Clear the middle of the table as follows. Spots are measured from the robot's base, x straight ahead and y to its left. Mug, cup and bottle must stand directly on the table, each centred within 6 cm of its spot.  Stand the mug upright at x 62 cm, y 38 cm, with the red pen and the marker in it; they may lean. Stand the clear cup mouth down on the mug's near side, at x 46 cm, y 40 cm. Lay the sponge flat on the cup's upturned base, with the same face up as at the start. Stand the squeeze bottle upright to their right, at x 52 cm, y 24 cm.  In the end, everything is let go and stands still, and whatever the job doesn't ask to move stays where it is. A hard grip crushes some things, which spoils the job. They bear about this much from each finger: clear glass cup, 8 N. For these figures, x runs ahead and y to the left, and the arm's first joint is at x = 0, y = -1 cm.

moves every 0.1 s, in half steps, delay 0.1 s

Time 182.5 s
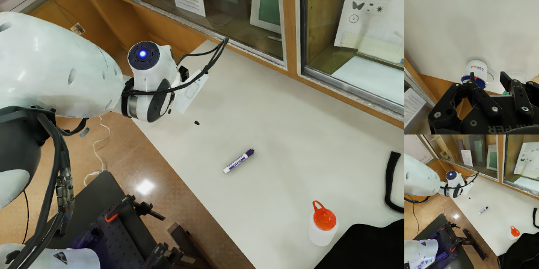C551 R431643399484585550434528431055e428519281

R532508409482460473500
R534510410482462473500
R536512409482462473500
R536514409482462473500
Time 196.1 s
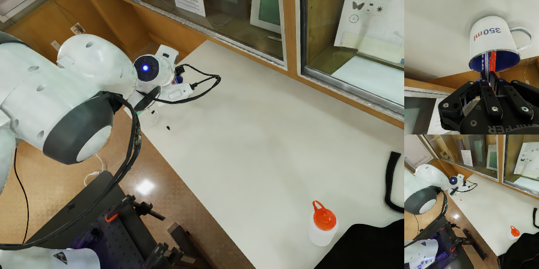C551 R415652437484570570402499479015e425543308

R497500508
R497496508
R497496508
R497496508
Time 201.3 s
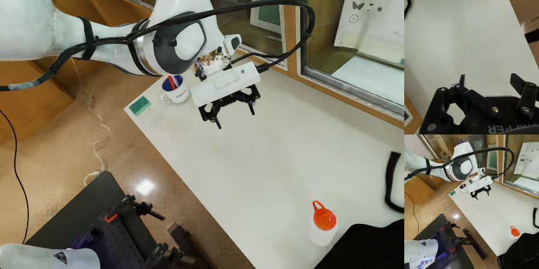C551 R484629342510597477403504478088e408500284

R531514424472500503500
R536516415470500503500
R528516429473502504500
R530518428473502504500
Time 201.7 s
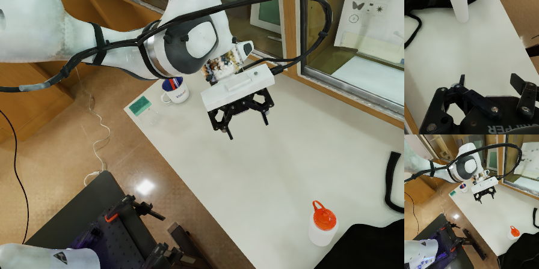C551 R491629331512593466403504477088e410502285

R533518425472502503500
R538518418470502503500
R527518431473502504500e520526521
R530518430473502504500e520530521
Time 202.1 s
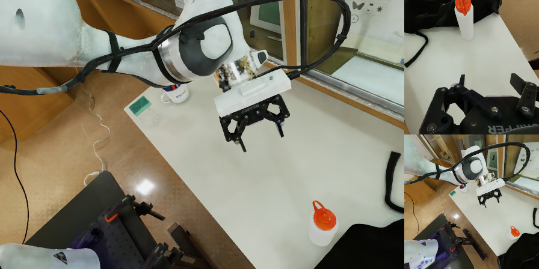C551 R498630321515588455403505477088e413505286

R531518426471502505500
R536518417467502504500
R527518431473502506500
R530520430473502504500
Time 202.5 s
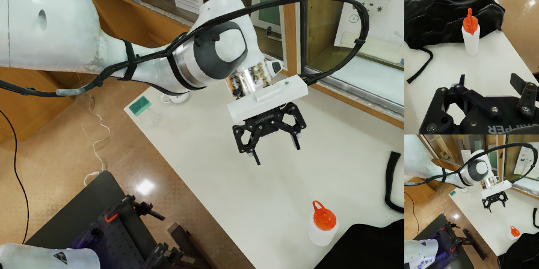C551 R505631311517582445403504477088e415508289

R530520430473502504500
R527518431473502504500
R523518438477504505500
R516518446479504506500
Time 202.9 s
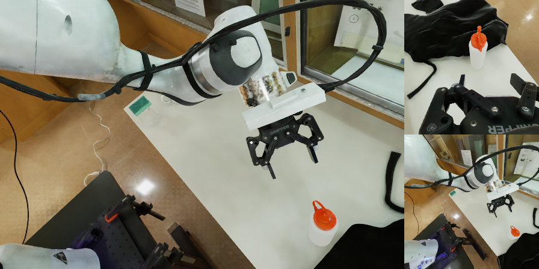C551 R512632303519575437403504476088e418512290

R509516454483504507500
R502516461485504508500
R499514466485504508500
R496514467487504506500
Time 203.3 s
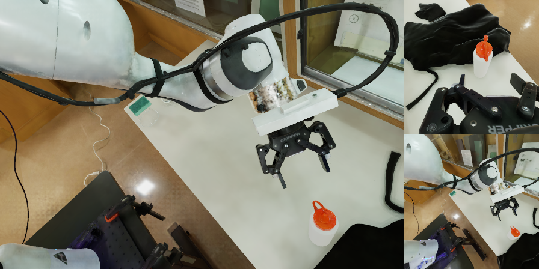C551 R515633298520571432403504476088e420515291

R495514469487504506500
R494514468489504507500
R494514468489504509500
R490514472491504510500
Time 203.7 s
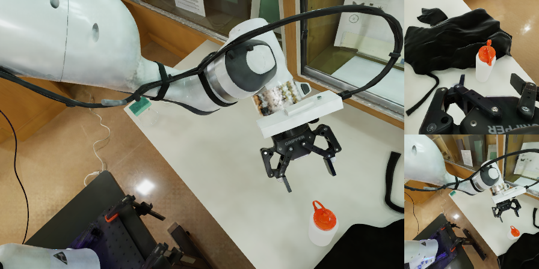C551 R517633296521569430403505476088e421516292

R487514477491504508500
R485512480493504508500
R482512484493504508500
R482512484493504508500
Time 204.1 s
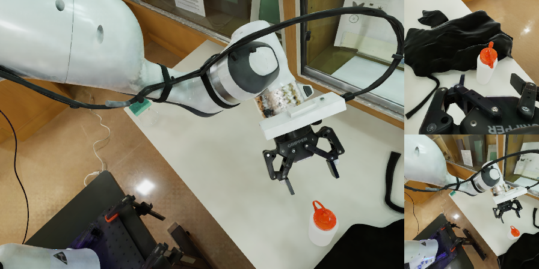C551 R518633295521568430403505476088e422517292

R480512483492504510500
R484512486495504509500
R490510492497502508500
R494506498
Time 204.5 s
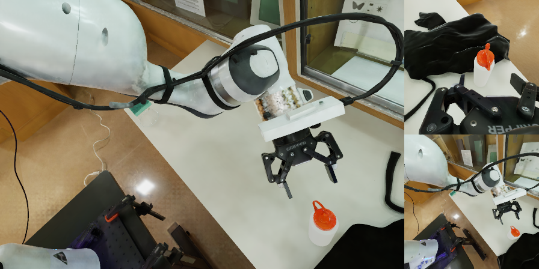C551 R516635293518566427403502477088e422518292

R495502503
R495500503
R495500503
R496500501
